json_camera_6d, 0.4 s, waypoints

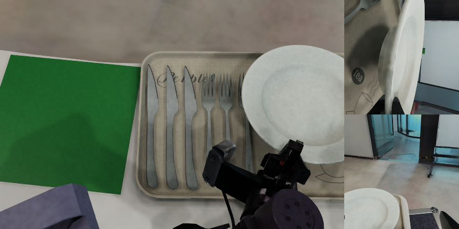R 298 50 479, 10 -85 52, 99 10 -1, 88. L 167 53 637, 40 -59 70, 16 -71 -69, 7. Camera 678, 0 -45 -89
{"right": {"position": [0.298, 0.050, 0.479], "rotation": [0.046, -0.515, -0.856, 0.994, 0.105, -0.010], "gripper": 0.088}, "left": {"position": [0.167, 0.053, 0.637], "rotation": [-0.903, -0.387, 0.187, 0.159, -0.706, -0.690], "gripper": 0.007}}

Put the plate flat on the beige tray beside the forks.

{"right": {"position": [0.299, 0.050, 0.478], "rotation": [0.045, -0.514, -0.856, 0.994, 0.105, -0.011], "gripper": 0.088}, "left": {"position": [0.168, 0.061, 0.654], "rotation": [-0.903, -0.387, 0.188, 0.204, -0.770, -0.604], "gripper": 0.000}}
